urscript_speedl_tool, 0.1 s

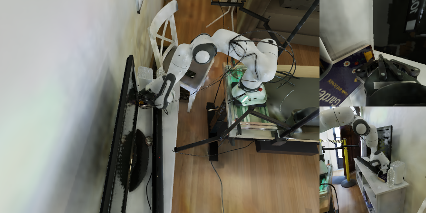R -177 1269 709, -66 75 2, -75 -65 7, 0. Camera 1309, 0 89 45, 100 0 0

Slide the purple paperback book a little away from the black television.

speedl(in_tool([-0.006, -0.007, -0.005, 0.00, 0.00, 0.00]), a=5)
rq_move(255)
